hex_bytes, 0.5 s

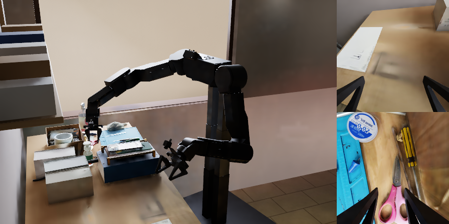R -417 830 1789, 4 90 -43, -100 0 -10, 43. L -16 740 1275, -65 51 -56, -56 17 81, 99. Base. Camera 853, 0 34 94, 100 0 0

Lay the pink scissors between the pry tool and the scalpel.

7E47F886D7FC8117FA8F380080080080080080002E800800800
